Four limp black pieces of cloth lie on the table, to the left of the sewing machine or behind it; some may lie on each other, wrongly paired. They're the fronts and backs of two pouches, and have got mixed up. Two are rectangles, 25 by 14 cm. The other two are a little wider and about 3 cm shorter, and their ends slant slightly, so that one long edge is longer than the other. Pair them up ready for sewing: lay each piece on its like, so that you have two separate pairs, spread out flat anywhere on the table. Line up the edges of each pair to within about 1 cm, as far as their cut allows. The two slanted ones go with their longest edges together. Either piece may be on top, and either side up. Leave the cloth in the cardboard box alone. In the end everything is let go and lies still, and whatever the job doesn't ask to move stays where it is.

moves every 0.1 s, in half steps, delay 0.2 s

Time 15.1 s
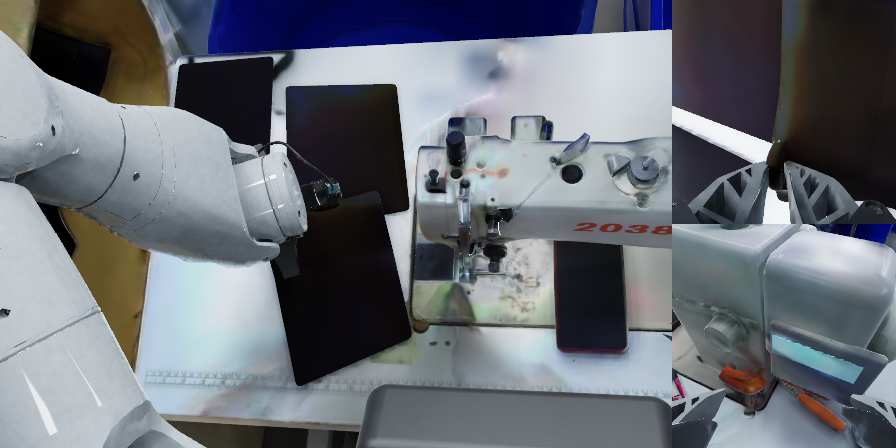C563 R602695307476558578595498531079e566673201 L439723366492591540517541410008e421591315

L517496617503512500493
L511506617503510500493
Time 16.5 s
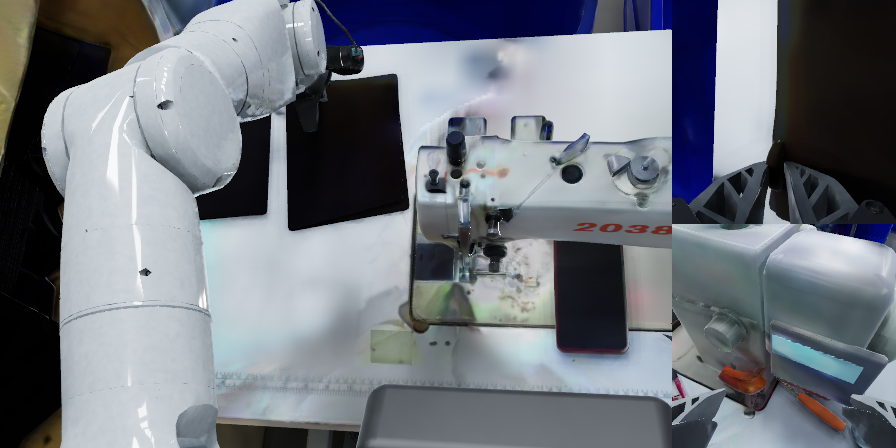C563 R602695307476558578595498531079e566673201 L444731412497591542504542409008e439619326

hold
L503496500502502499514
L503494500502502499507
L499470493500500500510
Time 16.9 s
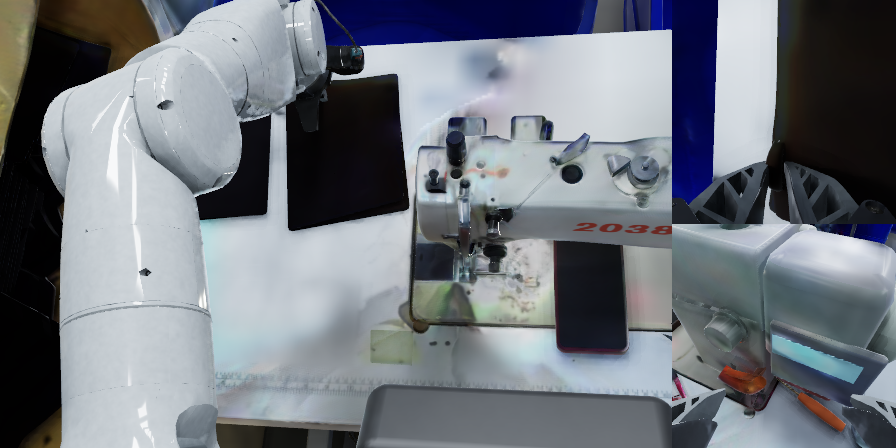C563 R602695307476558578595498531079e566673201 L445731412498591542504542409011e439618326

L500450487
L509430473501500502540
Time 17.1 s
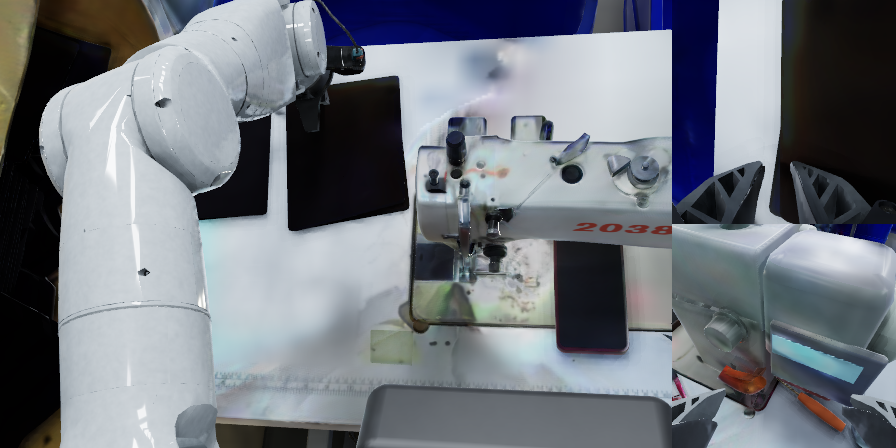C563 R602695307476558578595498531079e566673201 L445730411499591542504542409018e438616326

L515426455500500500540
L523434446500500500540
